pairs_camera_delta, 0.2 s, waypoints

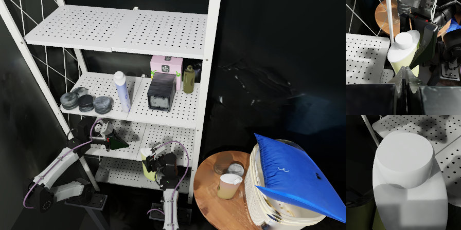R -131 227 1221, -70 -42 58, 71 -42 56, 48. L -225 144 1135, 99 9 6, -2 72 -69, 0. Camera 1234, 0 -68 -73

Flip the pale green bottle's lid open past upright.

R: position x=-2 y=-18 z=-18 rotation rx=+8.3 ry=-0.2 rz=-1.3 grip=-44 | L: position x=+4 y=-2 z=-1 rotation rx=+0.6 ry=+0.6 rz=-0.4
